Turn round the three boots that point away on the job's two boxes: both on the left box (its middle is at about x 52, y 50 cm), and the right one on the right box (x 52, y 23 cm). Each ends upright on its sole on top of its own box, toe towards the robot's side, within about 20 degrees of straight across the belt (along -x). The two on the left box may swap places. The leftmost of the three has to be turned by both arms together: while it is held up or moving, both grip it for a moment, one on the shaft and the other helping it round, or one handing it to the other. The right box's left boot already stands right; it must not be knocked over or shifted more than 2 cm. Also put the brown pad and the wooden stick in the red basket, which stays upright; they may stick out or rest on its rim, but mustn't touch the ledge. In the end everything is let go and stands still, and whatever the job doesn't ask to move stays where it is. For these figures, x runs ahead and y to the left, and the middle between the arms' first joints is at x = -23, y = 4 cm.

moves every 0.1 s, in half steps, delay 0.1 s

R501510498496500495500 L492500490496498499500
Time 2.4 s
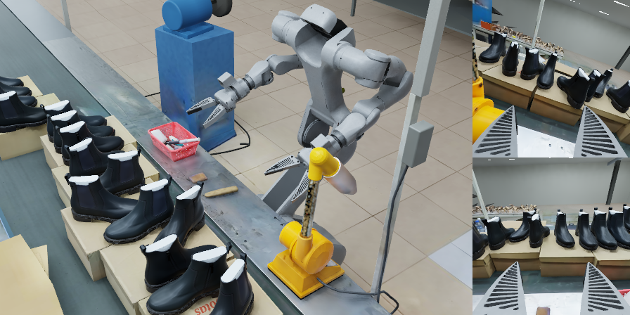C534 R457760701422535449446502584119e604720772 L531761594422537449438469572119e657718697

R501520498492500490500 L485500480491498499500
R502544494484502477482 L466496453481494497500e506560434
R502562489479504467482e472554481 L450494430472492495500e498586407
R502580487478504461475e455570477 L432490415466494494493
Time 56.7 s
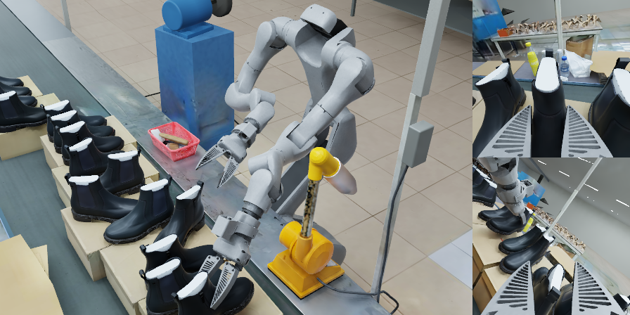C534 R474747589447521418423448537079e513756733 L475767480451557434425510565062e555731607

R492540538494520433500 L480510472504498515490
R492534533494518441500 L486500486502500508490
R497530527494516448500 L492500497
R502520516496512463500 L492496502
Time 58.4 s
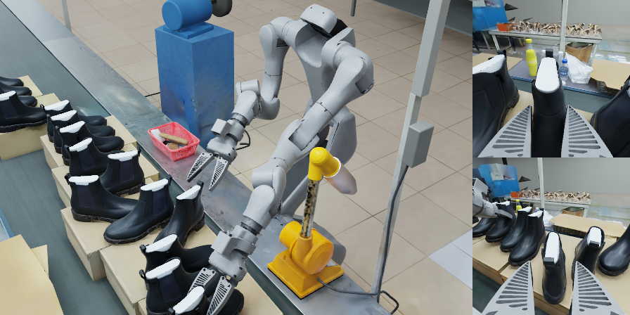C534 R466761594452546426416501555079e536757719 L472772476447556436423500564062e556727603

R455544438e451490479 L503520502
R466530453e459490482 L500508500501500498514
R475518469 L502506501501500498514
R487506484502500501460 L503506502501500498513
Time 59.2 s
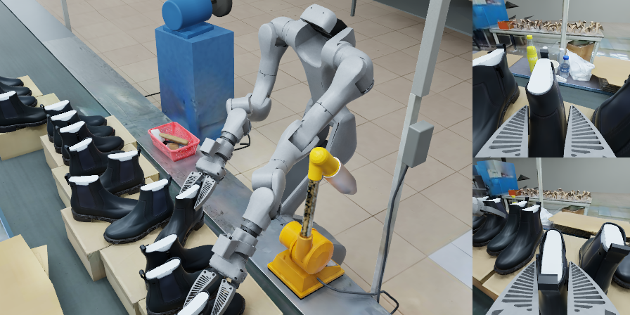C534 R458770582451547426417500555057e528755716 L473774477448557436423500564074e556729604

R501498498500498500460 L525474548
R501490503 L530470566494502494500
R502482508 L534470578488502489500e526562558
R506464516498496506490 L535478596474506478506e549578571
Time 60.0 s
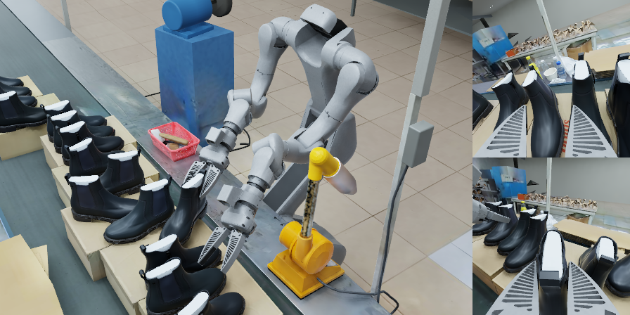C534 R463760587455540420411492546057e522757725 L481758508454545423433539563082e568750629

R532452531489458548490 L542504617458518472500e644554548
R526462529489452548490 L555512612466520482500
R522470524492448548490 L547504613471526493500
R511480519496446545490 L538504622477532502500
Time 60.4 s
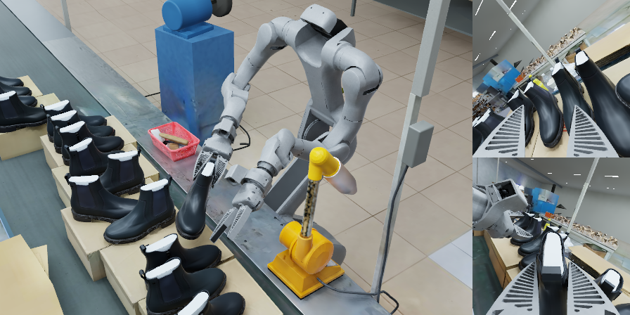C534 R472752591475523406407466517056e504753751 L487756531448529419448565556087e594760643

R503490517499444540490 L536506625481536504500e678486562
R497490515499444540490 L540506628483540503500e683464546
R498490513499442540490 L542506624483544503500
R501488510500442539490 L541506629486552503500
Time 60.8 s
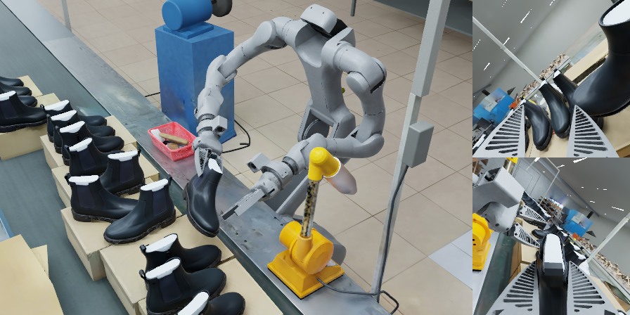C534 R476752594510520403421442480055e489742760 L494755556428515433460570559087e627757653

R499484509499442540490e448470419 L542508632489558502500
R508480510499442540490e453470401 L539506635491562503500
R514482512499442540490 L538512637492564502500
R519482515499444540490 L534514622493558500500
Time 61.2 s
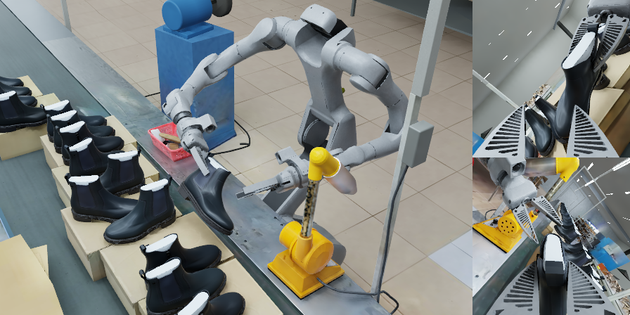C534 R479753598543530415454426451055e479735745 L502753580406507466482574565087e655741652

R518480517501446542490 L531512605494550501500
R517480514500452539490 L523510573496536499500
R517476511499456533490 L515508549496524499500
R513478506497470522490 L506506523498512499500
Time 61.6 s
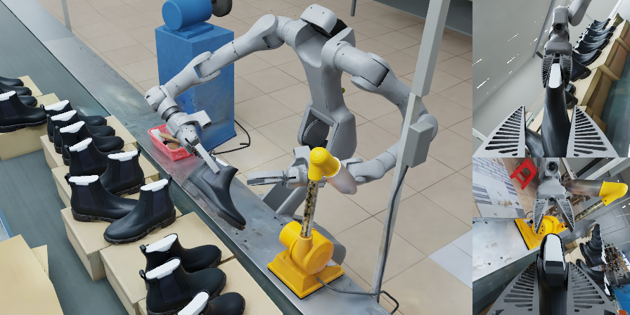C534 R483754604561547436497421439055e473724724 L507754598400505495501576565087e663732643

R508480498497482515490 L503504507
R504488498498490506490e491468482
R501492498e489476495
R492482494 L501504503
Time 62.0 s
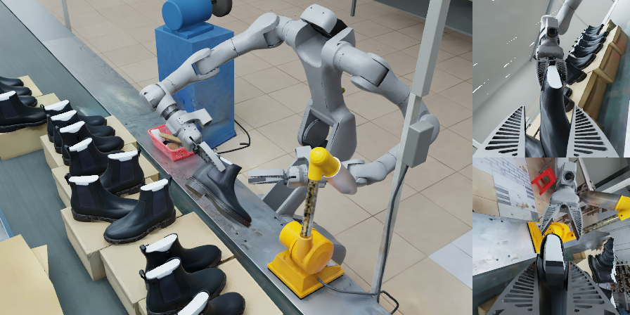C534 R485753605564553445512422439055e472717715 L508755600400505499503577564087e663731641

R496484495 L502504501
R499492497
R499492497
R499494497
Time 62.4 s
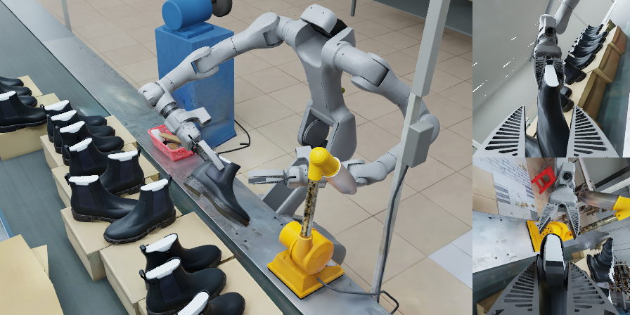C534 R485752604564552444512421440055e471716715 L508755600400505499503577564087e663730641

R499496497
hold
hold
hold
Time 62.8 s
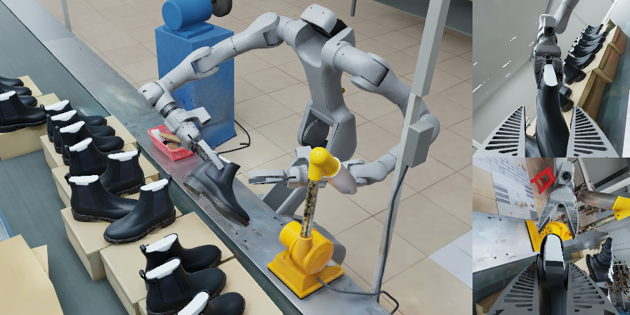C534 R484751604564552444512421440055e471716715 L508755600400506499503577564087e663731640

L486504500501500506500
L472506498504502512500
L441508494505504521500
Re488486511 L416510492505504525500
Re487484513 L407500491501502520500
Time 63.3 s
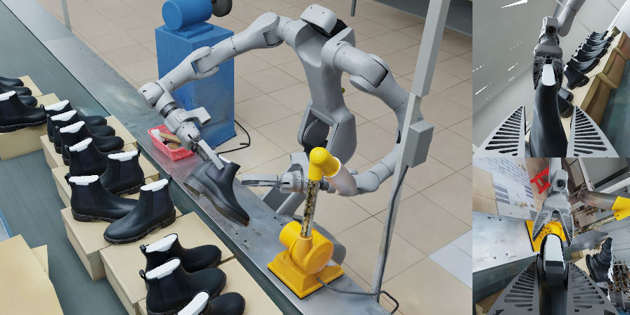C534 R485752604565552444511421440055e471715715 L500758600400496501498574568087e656738637

R490492501 L407488491501500513500
L431484492500500507500
R502508504 L452488489
R503504502 L475496495498500499460
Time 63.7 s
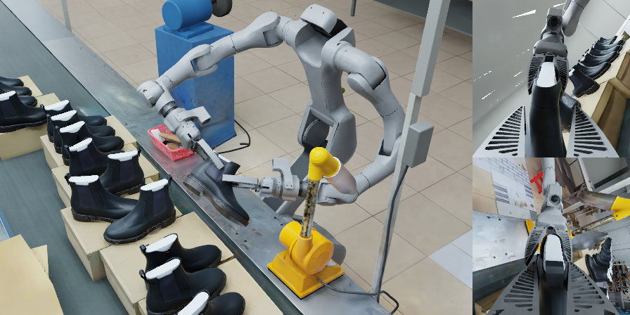C534 R484751604564552443512421440055e470714715 L485757600401488502493572569087e643747632

L489500498498500499460
L496502499500500500460
L496502502500500500460
L498502503500500500460
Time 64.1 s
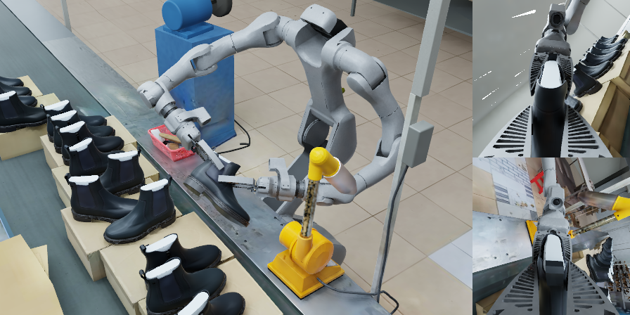C534 R484752604564552444512421440055e470713716 L483757599401488502493573568060e641748631

L498502503500500500460
R501498498500500500527
R501498498500500500527
R495494504501500498524 L499502502498500499460
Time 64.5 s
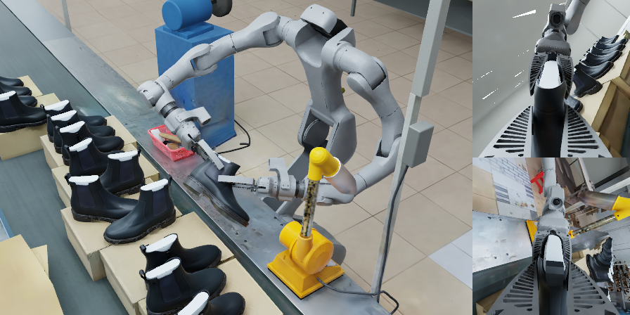C534 R485751604564552443511421440066e470713716 L483757599401488502493573568058e641748631

R487498513e491486511 L499498497500498500460
R471488526e484478516 L499498497500498500460
R453472534 L501494498
R442470548 L491498492504496498490
